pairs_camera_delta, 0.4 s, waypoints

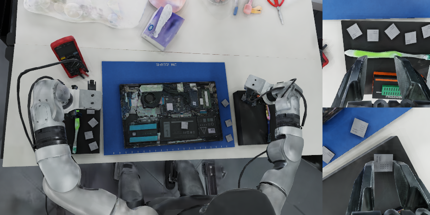R 306 -34 900, -42 8 91, 45 -85 28, 22. L -233 4 716, 6 21 98, 3 98 -21, 34. Camera 858, 19 -20 -96

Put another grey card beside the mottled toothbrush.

R: position x=+2 y=+0 z=+6 rotation rx=+0.0 ry=+0.2 rz=+0.3 grip=+13 | L: position x=+0 y=+0 z=+0 rotation rx=-0.1 ry=+0.0 rz=+0.0 grip=+1
